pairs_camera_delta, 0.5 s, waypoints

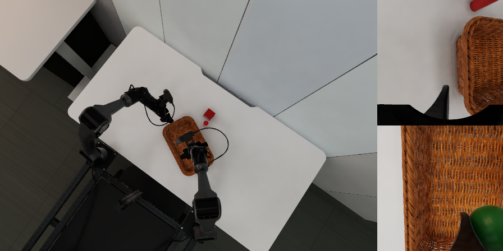R 19 120 1285, -8 1 100, 88 -46 7, 44. L -102 -49 1302, 51 41 76, 39 68 -63, 67. Camera 1403, 0 -15 -99

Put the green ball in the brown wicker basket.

R: position x=+0 y=+9 z=+54 rotation rx=-0.8 ry=+0.1 rz=+0.0 grip=-7 | L: position x=+24 y=+28 z=+49 rotation rx=-0.2 ry=-0.6 rz=-0.9 grip=-17
